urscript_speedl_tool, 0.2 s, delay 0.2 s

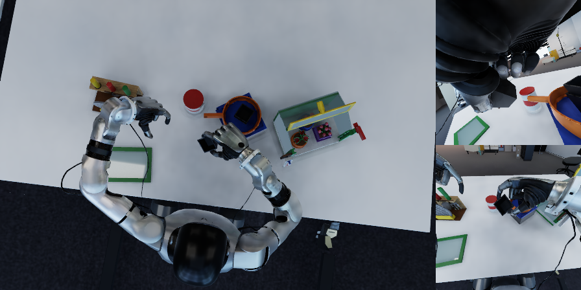R -24 1298 196, -64 77 2, 45 40 -80, 41, tips -14 -70 135, -14 -125 133, 0 -81 80, 14 -82 76, 29 -85 72. L -167 1263 232, 16 80 -58, 65 36 67, 54, tips -11 59 137, -13 126 133, -1 80 80, 14 84 74, 31 84 74. Camera 1461, 0 99 15, 100 0 0

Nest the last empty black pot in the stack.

speedl(in_tool([0.107, -0.083, -0.081, 0.64, -0.33, 1.04]), a=5) # right
rq_move(255) # right
set_thumb([0.000, 0.000, 0.000]) # right
set_index([0.000, 0.000, 0.000]) # right
set_middle([0.000, 0.000, 0.000]) # right
set_ring([0.000, 0.000, 0.000]) # right
set_little([0.000, 0.000, 0.000]) # right
speedl(in_tool([0.000, 0.000, 0.000, 0.00, 0.00, 0.00]), a=5) # left
rq_move(88) # left
set_thumb([0.000, 0.000, 0.000]) # left
set_index([0.000, 0.000, 0.000]) # left
set_middle([0.000, 0.000, 0.000]) # left
set_ring([0.000, 0.000, 0.000]) # left
set_little([0.000, 0.000, 0.000]) # left
